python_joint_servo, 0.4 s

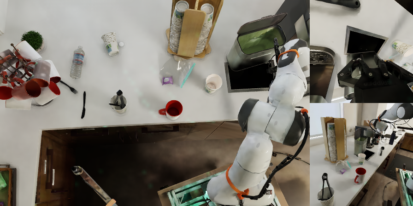R joints -23 32 -34 -101 49 121 -78, 467 -467 149, 32 21 -92, 3 97 24, 43. Camera 134 305 1517, 26 -10 -96, -34 -94 0
arm.servo_j([-0.393, 0.566, -0.595, -1.768, 0.859, 2.106, -1.363])
arm.gripper.move(0.043)

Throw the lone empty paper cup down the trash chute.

arm.servo_j([-0.020, 0.328, -0.659, -2.093, 0.588, 2.350, -1.018])
